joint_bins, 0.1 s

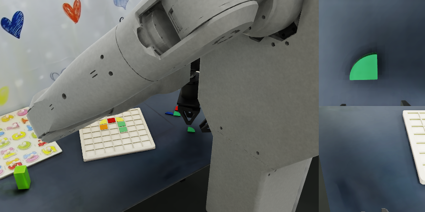R joints 41 -39 26 129 -1 -4 23, 190 -5 118, 38 86 -33, 91 -41 -1, 10. L joints 43 29 -88 -112 -44 35 86, 306 -57 56, -1 0 -100, -64 77 0, 35. Camera -370 612 779, 63 -51 -58, -63 -78 0

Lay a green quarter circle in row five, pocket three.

128 128 128 128 128 128 128 30 127 127 128 130 128 128 127 102
